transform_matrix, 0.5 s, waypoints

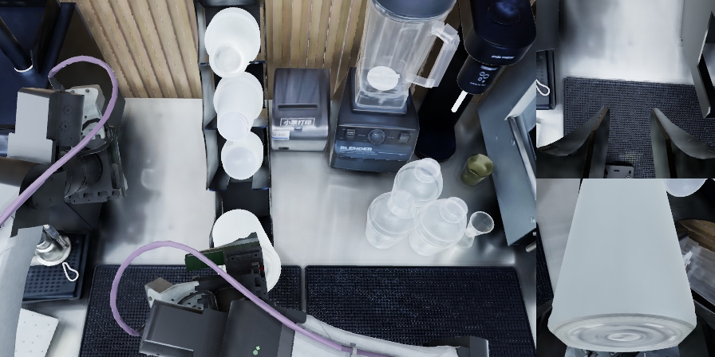R 185 45 294, 72 15 -67, 67 11 74, 75. L 296 267 328, 58 0 -81, 8 -99 6, 32. Camera -3 4 948, 45 3 -89, 3 -100 -2
right matrix: -0.185 0.666 0.723 0.185 0.983 0.111 0.148 0.045 0.018 0.738 -0.675 0.294; gripper: 0.075
left matrix: 0.808 0.082 0.583 0.296 0.100 -0.995 0.001 0.267 0.580 0.057 -0.812 0.328; gripper: 0.032

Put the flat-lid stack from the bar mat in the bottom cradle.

right matrix: -0.181 0.672 0.718 0.190 0.983 0.117 0.139 0.045 0.009 0.731 -0.682 0.291; gripper: 0.036
left matrix: 0.817 0.086 0.571 0.295 0.101 -0.995 0.005 0.269 0.568 0.054 -0.821 0.327
